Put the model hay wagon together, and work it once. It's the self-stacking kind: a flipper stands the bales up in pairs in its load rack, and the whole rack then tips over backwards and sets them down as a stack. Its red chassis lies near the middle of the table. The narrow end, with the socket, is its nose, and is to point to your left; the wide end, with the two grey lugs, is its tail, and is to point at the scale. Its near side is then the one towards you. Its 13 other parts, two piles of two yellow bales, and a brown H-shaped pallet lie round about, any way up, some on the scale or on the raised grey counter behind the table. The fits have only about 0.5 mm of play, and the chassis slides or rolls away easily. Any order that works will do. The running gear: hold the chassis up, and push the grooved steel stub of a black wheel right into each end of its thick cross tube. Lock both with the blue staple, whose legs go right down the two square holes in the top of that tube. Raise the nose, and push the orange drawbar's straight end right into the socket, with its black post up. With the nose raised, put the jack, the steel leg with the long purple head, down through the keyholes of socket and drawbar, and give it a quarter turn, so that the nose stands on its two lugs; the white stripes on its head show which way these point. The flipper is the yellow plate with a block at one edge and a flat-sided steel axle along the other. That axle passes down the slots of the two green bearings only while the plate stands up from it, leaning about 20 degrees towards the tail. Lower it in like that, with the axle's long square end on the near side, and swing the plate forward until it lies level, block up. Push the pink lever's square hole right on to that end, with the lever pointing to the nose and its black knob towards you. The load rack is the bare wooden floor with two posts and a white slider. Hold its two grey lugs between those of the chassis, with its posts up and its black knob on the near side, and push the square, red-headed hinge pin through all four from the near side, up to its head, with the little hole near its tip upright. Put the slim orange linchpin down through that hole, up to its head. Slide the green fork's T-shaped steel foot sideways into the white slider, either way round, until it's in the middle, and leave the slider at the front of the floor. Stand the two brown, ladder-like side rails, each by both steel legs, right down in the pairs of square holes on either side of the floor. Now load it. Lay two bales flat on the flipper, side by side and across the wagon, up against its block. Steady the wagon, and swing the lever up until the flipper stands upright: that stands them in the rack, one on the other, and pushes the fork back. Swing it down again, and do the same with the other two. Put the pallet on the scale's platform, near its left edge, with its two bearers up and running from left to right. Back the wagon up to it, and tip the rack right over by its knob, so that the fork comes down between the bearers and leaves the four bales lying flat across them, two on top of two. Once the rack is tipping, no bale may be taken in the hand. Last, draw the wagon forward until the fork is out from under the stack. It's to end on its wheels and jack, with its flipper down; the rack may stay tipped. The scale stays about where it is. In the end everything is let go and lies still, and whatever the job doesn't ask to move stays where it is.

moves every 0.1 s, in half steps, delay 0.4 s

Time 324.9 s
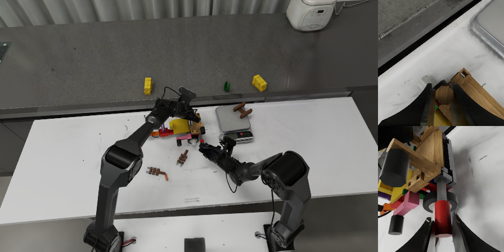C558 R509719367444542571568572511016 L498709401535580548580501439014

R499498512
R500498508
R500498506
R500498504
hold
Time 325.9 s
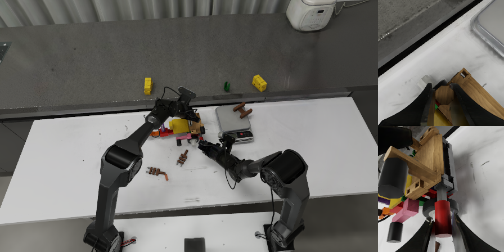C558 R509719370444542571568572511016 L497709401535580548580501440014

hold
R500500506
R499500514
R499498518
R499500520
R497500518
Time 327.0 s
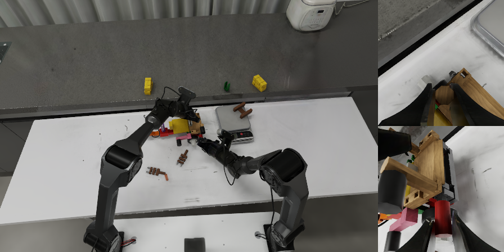C558 R508719373444543571569571511016 L497709401535580548580501440014

R500500504
R500500504
R500500504
hold
hold
hold
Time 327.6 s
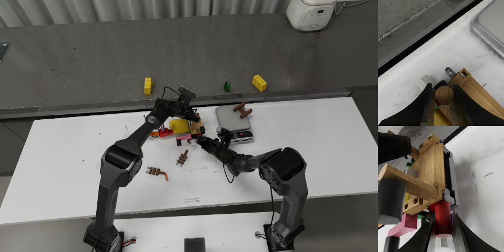C558 R508719375444543571570571512016 L497709401535580548580501440014

hold
R502500502500500502514 L502500500500500500514
R502498502502500502513 L502500500500500500513
R502498500502500500510 L502500500500500500510
R496494496
R494492496
R494494496
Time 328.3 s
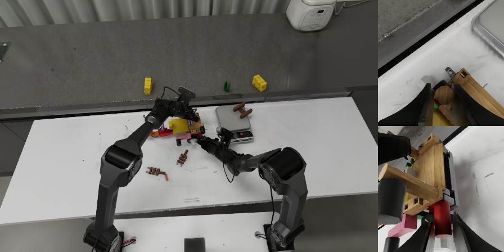C558 R508720376444543571569571511022 L497709402535580549580501440021

R496494496
R496496496
R498498496
R498498496
hold
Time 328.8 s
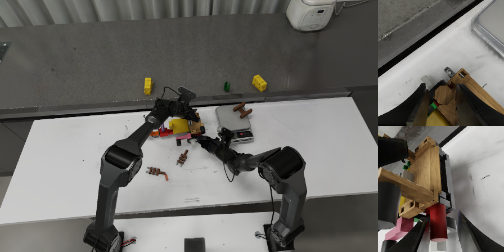C558 R508720376444543571569571511027 L497709401535580549580501440026

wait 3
R511492486 L494486492
R519486475 L489472483
R528480465 L481458475
R530478459 L477448471
R520474463496502500500 L472450465496498500500
R510472466494504500500 L468458458494496502500
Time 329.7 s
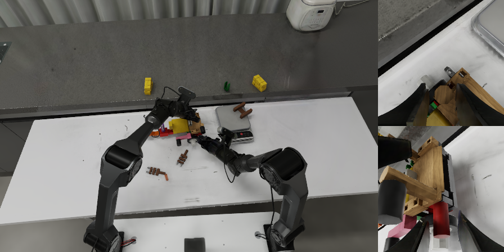C558 R509719375444543571569571512027 L497709401535580548580501440026

R503480476488506499500 L469480440486492503500
R501492482482508499500 L470496424482486503500
R501502488482508497500 L473508427480484503500
R500504490480510499500 L478516421480484503500
R498504492478510499500 L478522415478484505500
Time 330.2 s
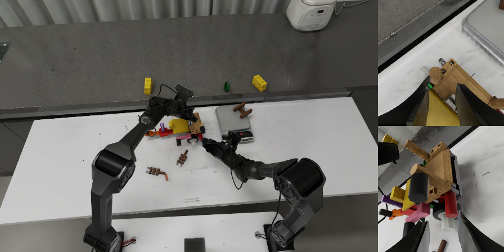C558 R512710367444541572568572512027 L494698393535581547580501440026

R498504492476510501500 L476526413478484505500
R499508488474510501500 L474528413478484507500
R499512484472510501500 L472532411478484509500
R499514484472508501500 L470534412478484509500
R499516480468508502500 L466538412479484511500
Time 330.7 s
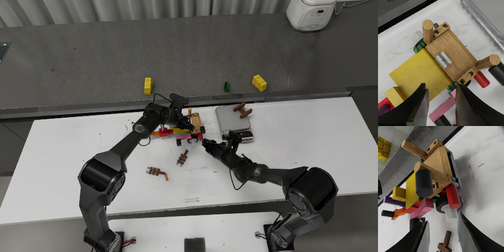C558 R513708364448549570568573498027 L489697377529587541586496449026

R499518476466506502500 L464540410479484511500
R497520474466506502500 L462542412479484513500
R497520472464506504500 L460546412481484513507
R495522470464508506500 L456548414481484515507
R496522468464506506500 L456550414481484515500
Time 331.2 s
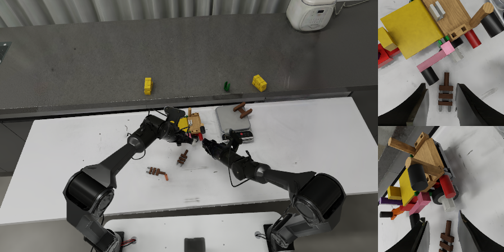C558 R513708361451559564565574482027 L485699360522591534591493458026

R496522464460506506500 L452554418483484517500
R494522460456504508500 L450560418483486517500
R496520466462504508500 L453558432485488517500
R494518464459502510500 L462560448487492515500
R492516458453502512500 L468562462489494516500
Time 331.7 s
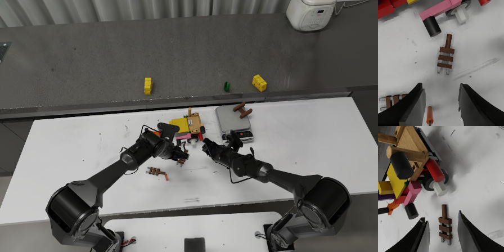C558 R513709355451568554560572464027 L479701344516594530595494468033

R488514451449502516500 L473554475491496514500
R487512445445502517500 L479544483491498512500
R483506447445502521500 L482536489491498512500
R481502447445500525500 L482536491491500512500
R480494451447500527500 L482536491491500512500
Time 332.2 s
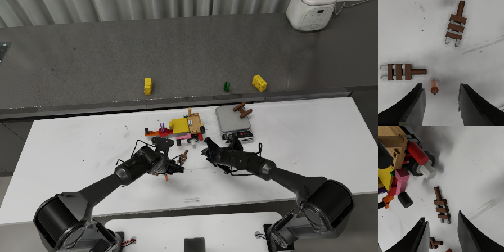C558 R511709350447574540552566446027 L475707334511595528596496474033

R478490451447500529500 L482536491491500514500
R476484457446500533500 L484532491491500512500
R476482461446498535500 L488524493494500510500
R478488465459496528500 L492516494494500506500
R476490467461494528500 L494508496
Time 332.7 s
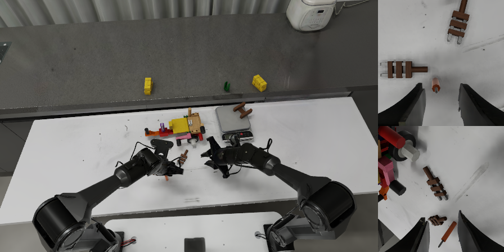C558 R510707344437574525538557427027 L474708334510595528597497474033

R477488469463494528500 L496504496
R477486471461496530500 L496502498
R475486471465494526500
R473488475467494528500
R471490479467496530500
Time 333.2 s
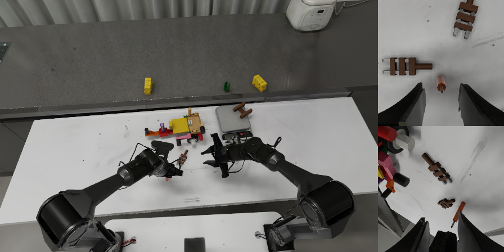C558 R509703344428567518525550417027 L473711333507596526597500474033

R471490481467496530500
R473490475471492527500
R473488469475490523500
R476486467479488519500
R476488467479486519500
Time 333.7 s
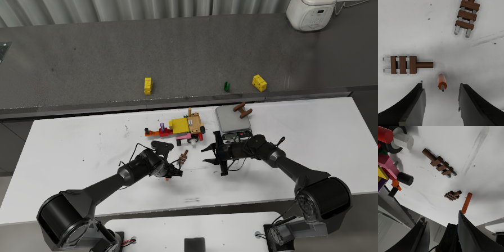C558 R509703346423561517516544411027 L473711333507597525597500474033

R476488465479486519500
R476488465479486519500
R478486467481488517500
R481484469485488513500
R485486471489488512500
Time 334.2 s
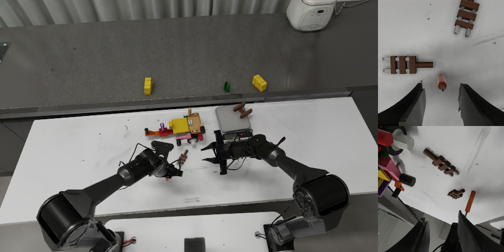C558 R508703347422560516514542410027 L473711333507597525597500474033

R489490475492490508500
R493494482494494506500
R494496490
R496498494
R498500496
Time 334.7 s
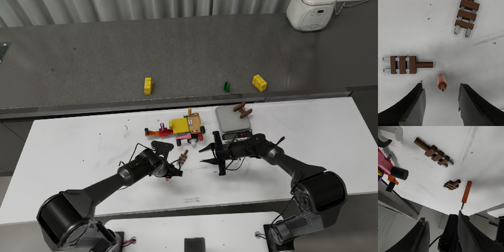C558 R506702344418556509515537408027 L473711333507597525597500474033

hold
hold
hold
L500516500
L498528500
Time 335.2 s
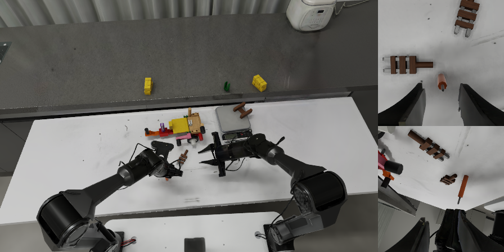C558 R506701343417555507516536408027 L473711333507597525597500474033

L498534500
L500532502
L502526502
L502522504
L500518504
L500516506
L500516506
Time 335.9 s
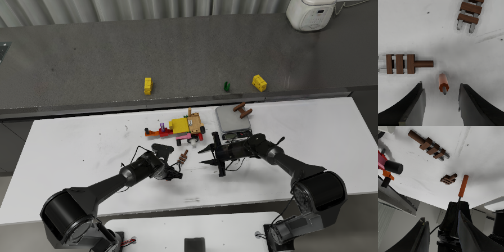C558 R506701343417555507515536408027 L472716332506597524596500474033

L502518506
L502512506
L500506506
L500502504
hold
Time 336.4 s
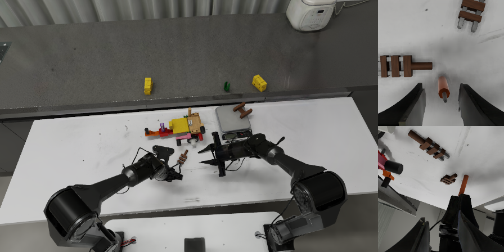C558 R506701343417555507515536408027 L472720332507597524596500473033

hold
L500502502502500500467
L500502502500500500467
L500500502500500500482
L500500500500500500490
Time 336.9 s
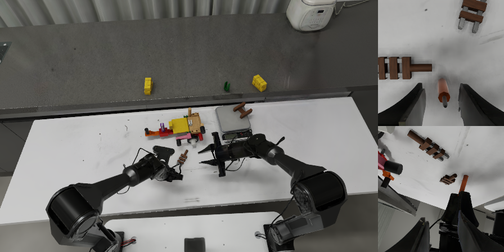C558 R506701343417555507516536408027 L473721333507597524596500474033

L500500500500500500490
L500500500500500500490
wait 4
L500484500
L502468502
L500458504496490496490
L502448506494482492490
L504452506493476488490
L506458502491474486490
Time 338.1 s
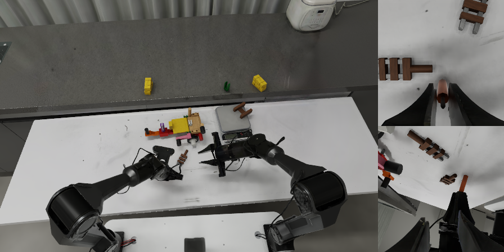C558 R506701343417555507516536408027 L472721333506597524597501474011

L506466500489468481490
L506468500489466479490
L510472500487464479490
L512472499485462477490
L514474499483460475490
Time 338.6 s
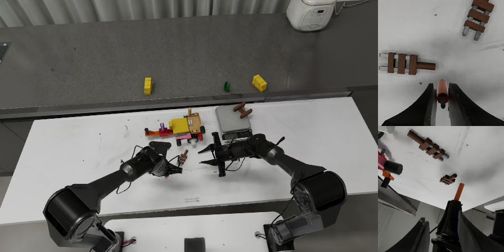C558 R506701343417555507516536408027 L472715334508598519599495489011

L516476497483458475490
L518478497481458475490
L520478497481458475490
L522480497481460473490
L522480495479460473490
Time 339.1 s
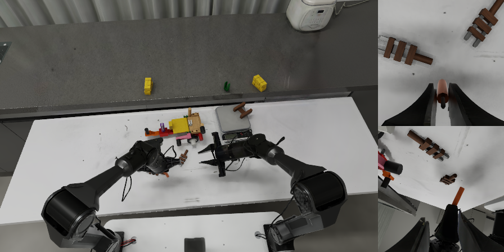C558 R506701343417555507515536408027 L472713335516598513597482517011

L524482495477460473490
L524482495477460475490
L526484495477460473490
L528482497475460473490
L530482497475460473490
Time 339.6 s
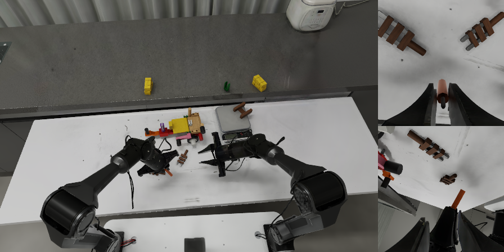C558 R506701343417555507515536408027 L475711335527596508585472545011

L530484495473460473490
L530482495473460471490
L530482495473460471490
L530484495471460471490
L530484493469460471490
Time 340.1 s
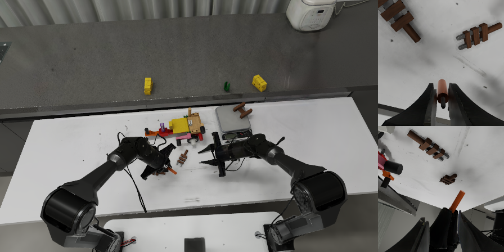C558 R506701343417555507515536408027 L478709336538592505565469570011

L530482495469460471490
L532482496469460471490
L532480498469462471490
L532480498469462469490
L530478499469460469490
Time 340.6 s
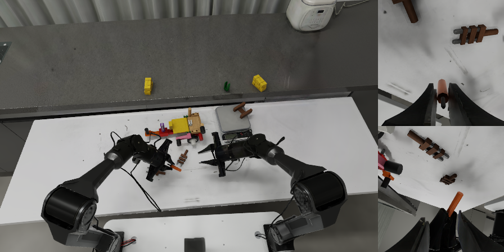C558 R506701343417555507515536408027 L481708337550586505539473588011

L532478500469460469490
L532476500467460468490
L532474500468462466490
L530474499466462466490
L530474499466464466490
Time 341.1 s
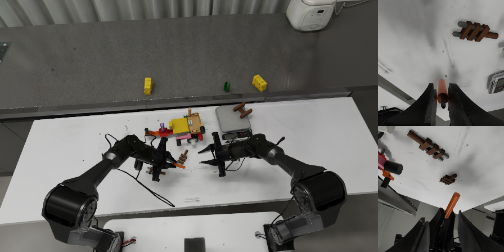C558 R506701343417555507515536408027 L483707338560580506514482597011

L530474497466464466490
L530474497466464466490
L528474497466466466490
L528474497468468466490
L528474495468470466490
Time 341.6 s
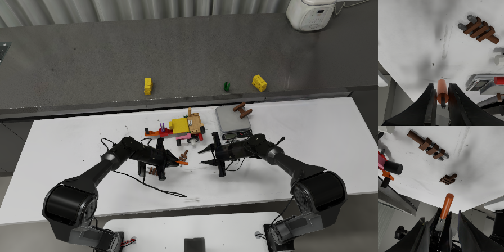C558 R506701343417555507515536408027 L486705340568572509487499599011

L528472495468472466490
L530472491467474468490
L531472489469476469490
L529472489477484473490
L525470489485492477490
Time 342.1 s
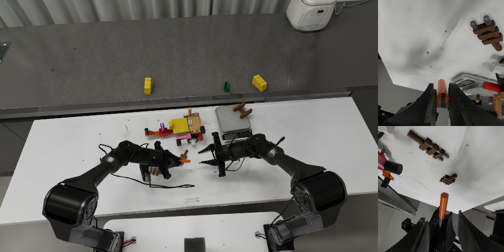C558 R506701343417555507515535408027 L488705341575565514465520592011

L525470489489498479490
L525470489491500482490
L525470489491500482490
L525470489491500482490
L523472489493502484490
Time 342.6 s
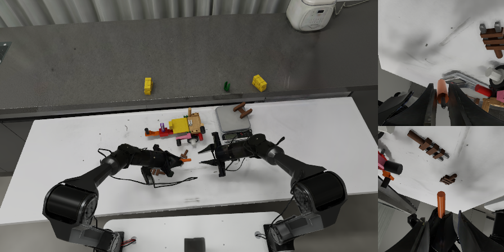C558 R506701343417555507515535408027 L489705341576562517456530585011

L519478489495502488490
L512486493498502492490
L506490496
L502494498
hold
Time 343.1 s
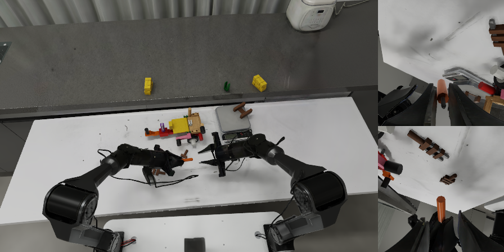C558 R506701343417555507515535408027 L491703340580558516457536583011

hold
hold
R486508499
R476514499498498500500
R476516501
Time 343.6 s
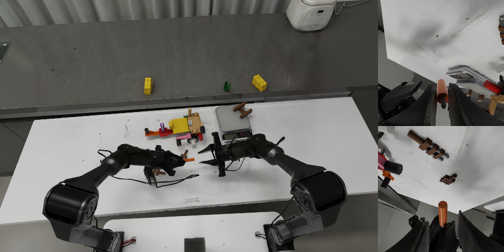C558 R506701343417555507515535408027 L492702340581557515458537583011

R478514505
R480508509
R481506511
R483502511
R484500509
